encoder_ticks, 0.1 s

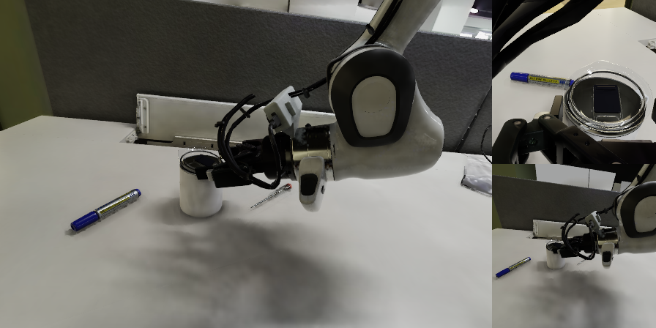R joints -15 46 21 -127 107 126 5, 505 255 101, 34 88 -33, 93 -36 1, 87. Camera 100 223 311, 89 -8 -45, -4 -99 11
1875,2574,2288,598,3260,3481,2104,87

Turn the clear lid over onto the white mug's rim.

1873,2572,2286,596,3257,3479,2104,88
